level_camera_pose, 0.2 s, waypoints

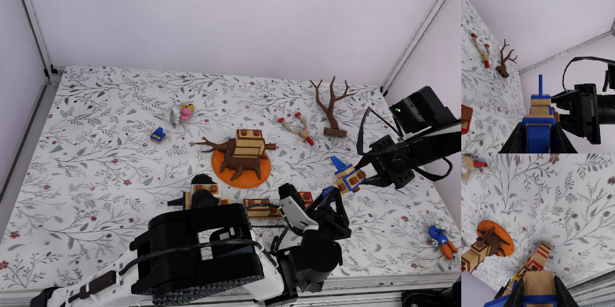R 377 535 415, -31 93 22, 54 36 -76, 31. L 293 536 353, 38 -11 92, 30 -92 -24, 31. Camera 699, 12 77 63, 99 -15 0
R594634354469593522554536424031 L573634338538489592530408476031

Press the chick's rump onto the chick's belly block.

R594634354469593522554536424018 L573634338538489592530408476000
